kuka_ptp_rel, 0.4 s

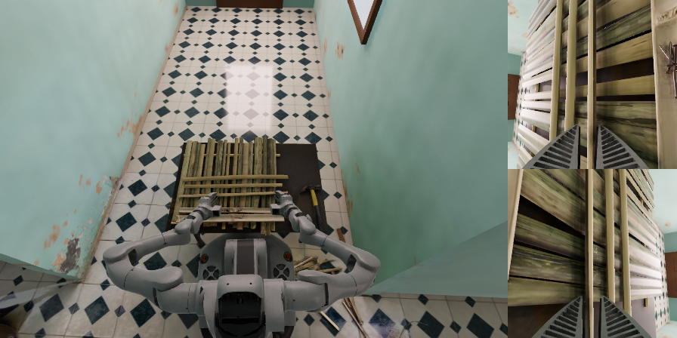R joints -45 -69 -59 -124 -13 -37 12, 605 -183 47, 77 25 -58, 60 1 80, 17. L joints 20 70 88 -127 2 43 0, 601 173 46, 78 -23 -59, -60 0 -80, 18. Camera -122 -40 1408, 55 -1 -83, -2 -100 0

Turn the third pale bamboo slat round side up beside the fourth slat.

R: PTP_REL {A1 -0.48, A2 -0.96, A3 0.03, A4 -1.43, A5 0.33, A6 -0.62, A7 -0.55}
R: GRIP(18.7)
L: PTP_REL {A1 0.20, A2 0.98, A3 0.14, A4 -1.61, A5 0.01, A6 0.63, A7 0.30}
L: GRIP(19.4)
